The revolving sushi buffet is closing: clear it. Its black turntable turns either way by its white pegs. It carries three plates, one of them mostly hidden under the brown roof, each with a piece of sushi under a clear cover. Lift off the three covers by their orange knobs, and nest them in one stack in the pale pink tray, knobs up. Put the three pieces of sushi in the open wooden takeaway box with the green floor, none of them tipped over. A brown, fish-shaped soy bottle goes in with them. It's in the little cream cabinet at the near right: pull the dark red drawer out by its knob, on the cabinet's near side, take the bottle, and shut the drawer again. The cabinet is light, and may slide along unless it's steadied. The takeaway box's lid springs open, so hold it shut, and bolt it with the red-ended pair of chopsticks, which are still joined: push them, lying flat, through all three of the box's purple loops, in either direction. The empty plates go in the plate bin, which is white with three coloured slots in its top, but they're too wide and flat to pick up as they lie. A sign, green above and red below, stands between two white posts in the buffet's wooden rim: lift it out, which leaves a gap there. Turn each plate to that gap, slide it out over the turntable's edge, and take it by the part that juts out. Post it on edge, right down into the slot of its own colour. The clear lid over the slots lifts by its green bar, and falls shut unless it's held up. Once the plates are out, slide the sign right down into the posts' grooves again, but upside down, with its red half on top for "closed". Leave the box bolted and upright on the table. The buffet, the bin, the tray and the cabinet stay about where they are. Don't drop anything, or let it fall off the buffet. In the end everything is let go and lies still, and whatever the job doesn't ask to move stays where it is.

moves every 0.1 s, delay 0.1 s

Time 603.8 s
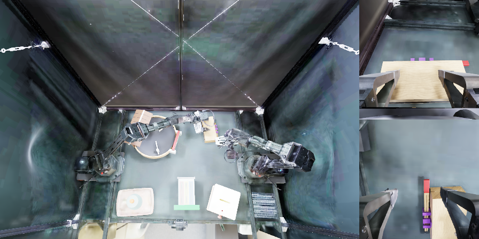C565 R569785338499600502600501504062 L546785376581559506493500600061

R500491496 L490470509501498498500
R498496499 L493478508500498498500
R498498499 L495482508501498498500
R497498500 L495482510501498497500
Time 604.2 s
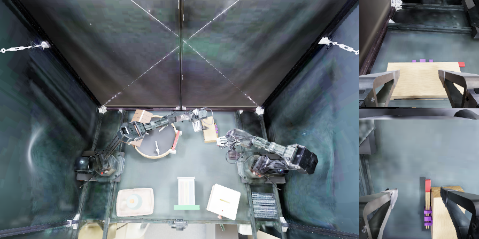C565 R569783338499600502600501504062 L544783376581559506493500600061

R497498501 L496484509501498497500
R497499500 L496483509500498497500
R497499500 L496482510501498498500
R498500500 L497486509
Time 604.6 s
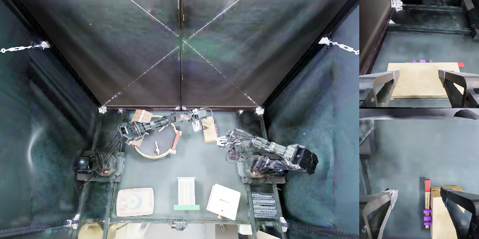C565 R569783338499600502600501505062 L544780377581558507492500600061

L498493505
L500496501
L501497499
hold
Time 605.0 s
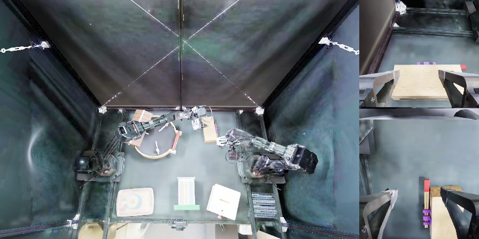C565 R569783338499600502600501505062 L543779378582557508491499600061

hold
hold
hold
hold
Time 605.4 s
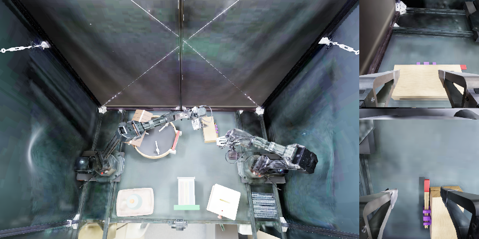C565 R569783338499600502600501505062 L543779378581557508491499600061

hold
hold
hold
hold
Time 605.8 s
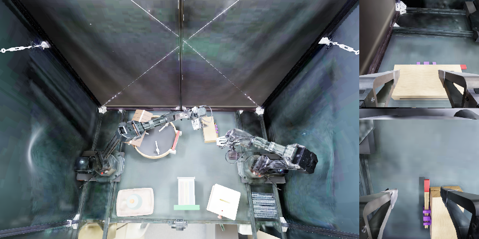C565 R569783338499600502600501505062 L543779378581558508491499600061

hold
hold
hold
hold
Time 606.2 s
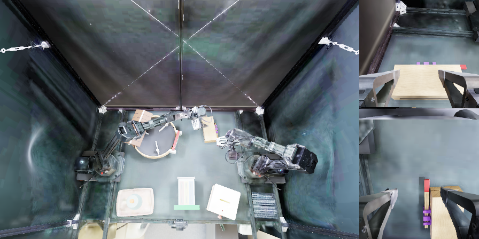C565 R569783338499600502600501505062 L543779378581557508491499600061

done
